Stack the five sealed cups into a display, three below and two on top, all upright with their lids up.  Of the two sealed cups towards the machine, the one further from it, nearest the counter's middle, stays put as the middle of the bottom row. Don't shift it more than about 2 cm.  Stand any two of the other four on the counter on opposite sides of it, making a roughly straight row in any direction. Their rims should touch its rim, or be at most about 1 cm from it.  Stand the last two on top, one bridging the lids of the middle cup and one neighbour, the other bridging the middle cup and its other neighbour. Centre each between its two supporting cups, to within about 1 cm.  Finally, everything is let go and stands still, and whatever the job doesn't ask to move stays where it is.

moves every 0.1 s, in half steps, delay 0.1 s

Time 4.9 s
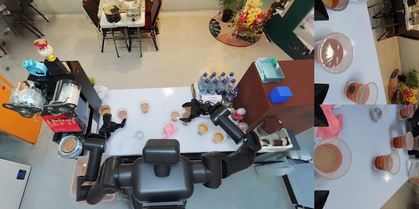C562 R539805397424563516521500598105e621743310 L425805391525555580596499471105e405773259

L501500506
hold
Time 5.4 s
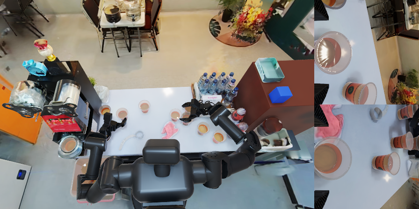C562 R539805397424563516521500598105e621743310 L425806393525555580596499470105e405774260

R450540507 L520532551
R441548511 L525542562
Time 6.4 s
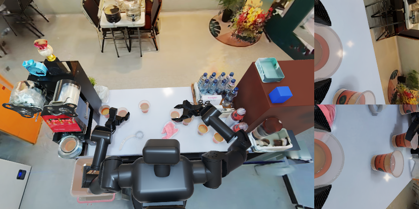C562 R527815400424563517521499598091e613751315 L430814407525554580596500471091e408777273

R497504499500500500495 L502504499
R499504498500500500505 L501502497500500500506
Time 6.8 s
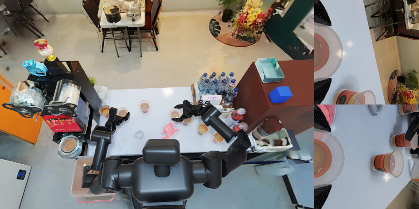C562 R527815400424562517521499598091e613751315 L430814407525554581596500471091e408777273

R499504498
R499504498
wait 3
R493490504 L511490503
R486478511 L522476505497502499500
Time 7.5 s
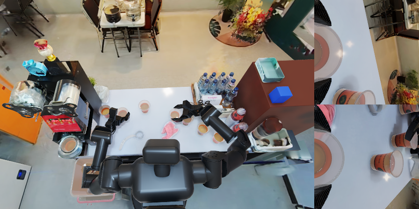C562 R526815400424563517521499598091e612751316 L430814407524554581596500471091e408777273

R453462539 L553466517499518498500
R426448563 L574458532504530500500
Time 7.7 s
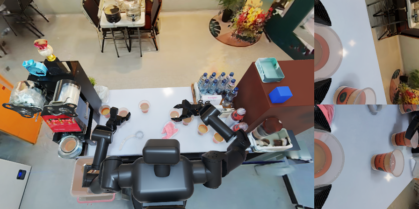C562 R525815401425564516522501598090e611751318 L433813407527556579595499468091e408777275

R400450581 L576476535503532501500
R394466587 L574490532503532501500
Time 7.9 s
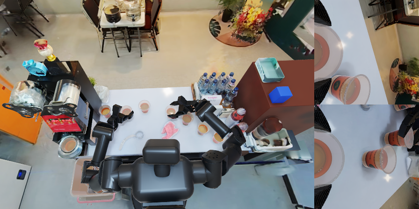C562 R516811408425564516522501598090e604752324 L441810409535555576591499458091e406776280

R392480579 L551498522503520501500
R398490575 L532498513503510501500
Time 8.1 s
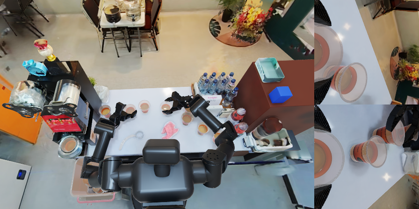C562 R506810415424563516521500598090e594753331 L448811412543555572586499449091e405775285

R419498562 L516496507
R433500551 L509492506
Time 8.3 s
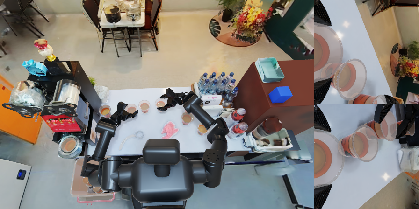C562 R496811422424563516521500598090e584753337 L450811412544555571585500447091e405774286

R459500537 L503492505
R474496526 L503490505
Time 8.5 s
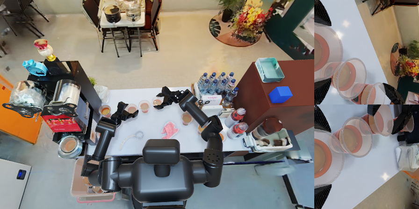C562 R490812426424563516521500598090e576752340 L450811412545555571585500447091e405774287

R489492516 L502490503
R494488509 L502492503
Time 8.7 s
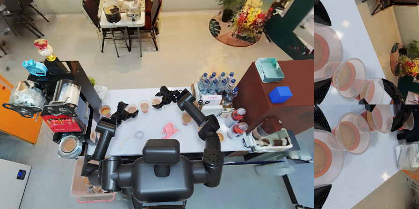C562 R488813427424563516521500598090e573752342 L450811412545555571585500447091e405774287

R497486507 L502492503
R499486506 L502492503
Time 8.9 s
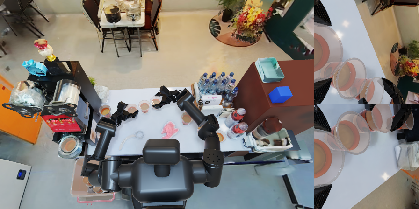C562 R488813428424563516522500598090e572752342 L450811412545555571585500447091e405774287

R499486506 L502492503
R499488506 L502492503
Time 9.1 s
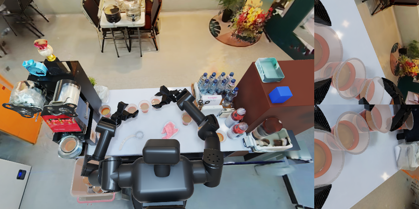C562 R488813428424563516521500598090e572752342 L450811412545555571585500447091e405774287

R501490506 L502492503
R500490504 L502494503
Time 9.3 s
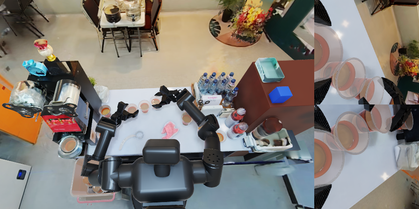C562 R488812428424563516521500598090e572752342 L450811413545555571585500447091e405774287

R500492504 L501496502
R500492504
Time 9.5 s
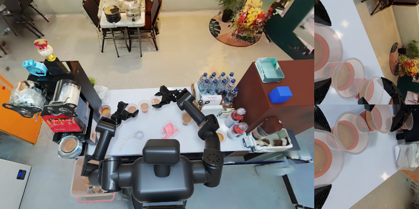C562 R488812428424563517521500598090e572751342 L450811413545554571585500447091e405774287

R500492504
R500492504
R500492504
R499492503
R499494503
R499494503
R500494504
R500494504
R499494503
R498492501
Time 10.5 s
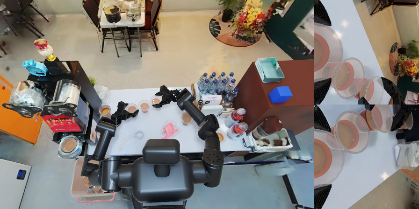C562 R488812428424563517521500598090e572751342 L451810413545554571585500447091e405774287

R498492501
R499494503
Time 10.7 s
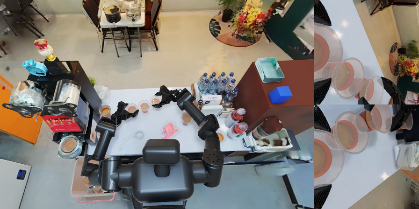C562 R488812428424563517521500598090e572751342 L451810413545554571585500447091e405774287

R502496503
R502496503
R502506503 L507512503
R504518502 L513522506
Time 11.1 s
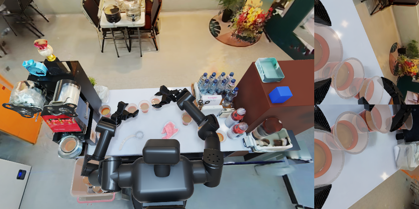C562 R488812428424563517521500598090e572751342 L451810413545554571585500447091e406775287

R502522499 L510528501
R499520498 L502524499
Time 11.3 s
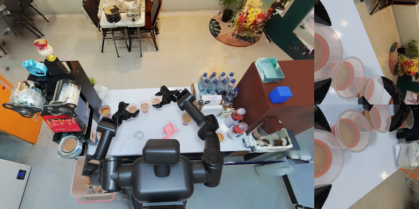C562 R489814429424563517522499598090e572752342 L452812414545554571584500446091e407775287

R497510499500500500516 L497516499498498501515
R499506498500500500516 L501512497498500501515
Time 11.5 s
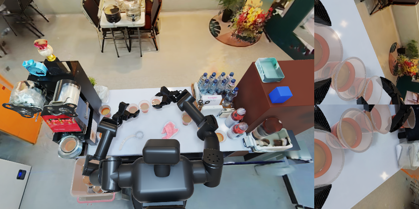C562 R488815429424563517521499598091e571752342 L452814414545554571585500447091e407775287

R501506497499500498513 L501508497498500501512
R499504498499500498506 L499508498498500501506
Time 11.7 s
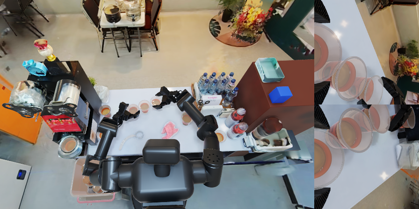C562 R488815429424562517521499598099e571752342 L452814414545554571585500447099e407775287

L498508497
L498508497
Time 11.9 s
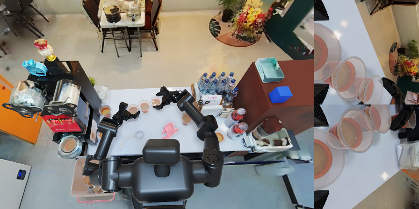C562 R488816428424563517522500598106e571752342 L452814414545554571584500447105e407775287

L498508497
L498508497
L498508497
L498508497
L498506497
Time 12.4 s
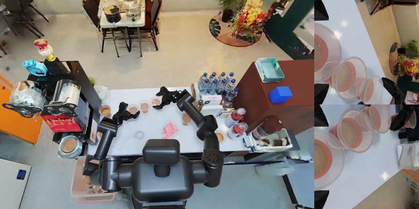C562 R488816428424563517521500598106e571752342 L452814414545554571585500447105e407775287

L499504498
hold
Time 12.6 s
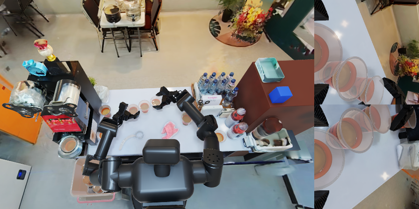C562 R488816428424563517521500598106e571752342 L452815414545554571585500447105e407775287

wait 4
R511488498 L494490490
R521474496 L488478481
R546456495501510502500 L476450458
